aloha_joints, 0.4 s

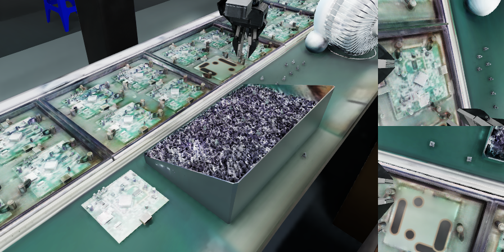R joints -43 -11 85 -82 -149 -56 -72, 380 3 36, 0 -1 -100, -96 -28 0, 20. L joints 23 22 -22 -120 28 51 23, 292 126 13, 56 -16 -81, -26 -96 1, 0. Camera 771 -659 404, -51 57 -64, 74 67 1
[0.405, 0.386, -0.386, -2.101, 0.488, 0.895, 0.397, 0.00, -0.754, -0.189, 1.485, -1.436, -2.593, -0.972, -1.263, 0.19]

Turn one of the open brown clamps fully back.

[0.407, 0.385, -0.385, -2.097, 0.490, 0.903, 0.400, 0.00, -0.741, -0.178, 1.482, -1.405, -2.600, -0.954, -1.240, 0.19]
